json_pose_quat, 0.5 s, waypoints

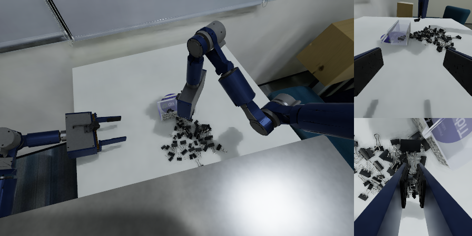R 457 -151 92, 0 0 -100, 81 -59 1, 11. L 464 124 85, 12 -93 -35, -99 -12 0, 86. Base. Head -14 58. Camera 117 -14 655, 51 -13 -85, -24 -97 0
{"right": {"position": [0.457, -0.151, 0.092], "rotation": [0.003, 0.892, 0.451, 0.001], "gripper": 0.011}, "left": {"position": [0.464, 0.124, 0.085], "rotation": [0.376, 0.615, -0.546, 0.427], "gripper": 0.086}, "base": [0.000, 0.000, 0.000], "head": [-0.245, 1.012]}

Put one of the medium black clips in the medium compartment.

{"right": {"position": [0.529, -0.170, 0.093], "rotation": [0.001, 0.793, 0.609, -0.001], "gripper": 0.000}, "left": {"rotation": [0.376, 0.616, -0.545, 0.427]}, "head": [-0.244, 1.010]}
